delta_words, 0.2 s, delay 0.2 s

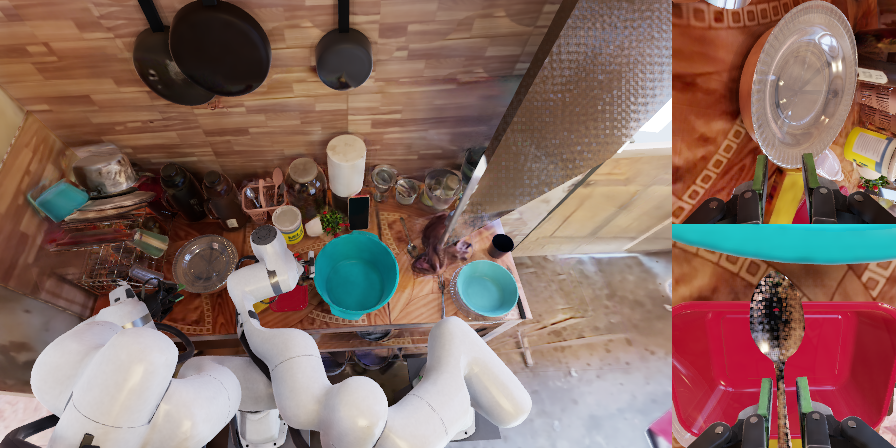R -197 1127 413, 2 100 -1, 12 -1 -99, 23. L -536 1078 366, 26 74 62, 29 -68 68, 32. Camera 1210, -2 87 49, 100 2 0

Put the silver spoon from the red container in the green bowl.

R down 4 away 3 tipaway 1 tipleft 1 open 1 L right 0 open 1
